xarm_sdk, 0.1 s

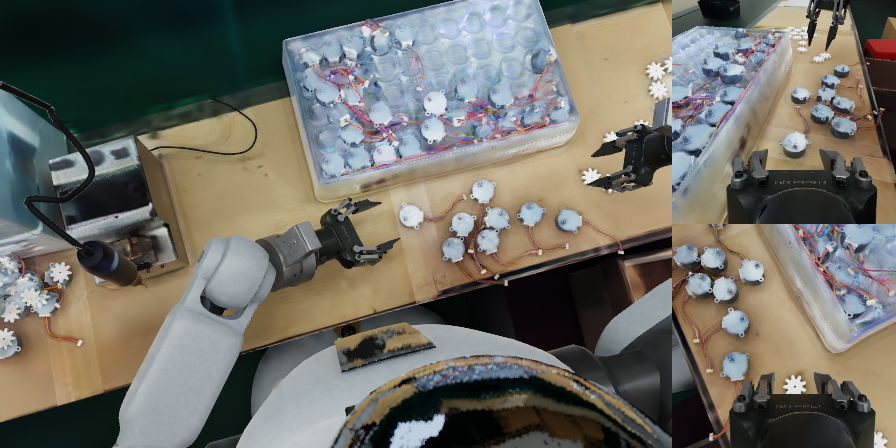R 264 -447 52, 14 28 -95, 89 -46 0, 48. L 266 -96 52, 17 -80 -57, -98 -21 0, 64. Camera 97 34 1014, 19 -5 -98, -25 -97 0
right.set_servo_cartesian([263.6, -446.7, 52.3, -179.7, -18.0, 62.8])
right.set_gripper_position(401)
left.set_servo_cartesian([265.7, -95.6, 51.9, 179.9, -55.2, -77.9])
left.set_gripper_position(530)

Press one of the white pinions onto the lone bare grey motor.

right.set_servo_cartesian([262.4, -453.3, 50.0, -179.7, -17.9, 62.7])
right.set_gripper_position(409)
left.set_servo_cartesian([267.2, -102.0, 47.7, 180.0, -55.3, -78.0])
left.set_gripper_position(522)
